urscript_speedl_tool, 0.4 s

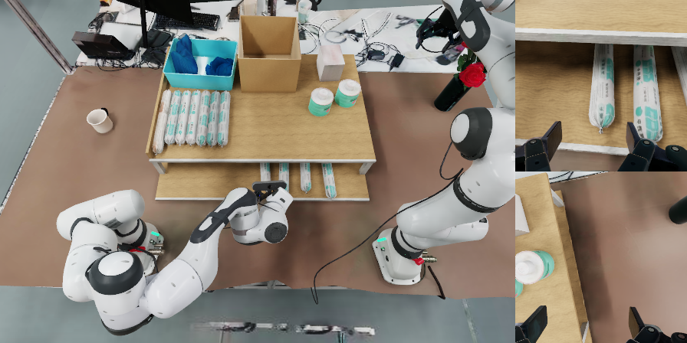R 618 729 865, -4 100 6, 98 5 -21, 88. L 29 1095 471, -5 71 70, 100 2 6, 71. Camera 1223, -1 89 45, 100 1 0

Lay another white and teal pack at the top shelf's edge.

speedl(in_tool([0.000, 0.000, 0.000, 0.00, 0.00, 0.00]), a=5) # right
rq_move(1) # right
speedl(in_tool([-0.037, -0.001, 0.042, -0.01, 0.03, -0.01]), a=5) # left
rq_move(52) # left
